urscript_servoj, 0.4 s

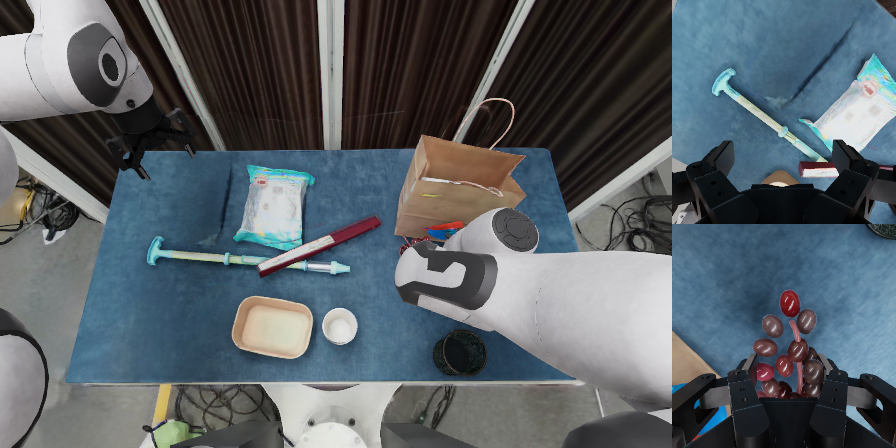R joints -2 7 5 -156 23 168 72, 423 -236 61, 11 10 -99, -70 71 -1, 50. L joints 15 15 -9 -103 -1 106 -75, 573 315 258, -19 -7 -98, 60 -80 -5, 85. Camera 175 -19 872, 41 1 -91, 2 -100 -1
servoj([-0.0284, 0.1196, 0.0823, -2.7170, 0.3935, 2.9301, 1.2485]) # right
rq_move(105) # right
servoj([0.2700, 0.2631, -0.1500, -1.7931, -0.0144, 1.8572, -1.3037]) # left
rq_move(0) # left

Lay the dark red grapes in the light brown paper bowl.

servoj([-0.0085, 0.0794, 0.0592, -2.7395, 0.3535, 2.8930, 1.2815]) # right
rq_move(166) # right
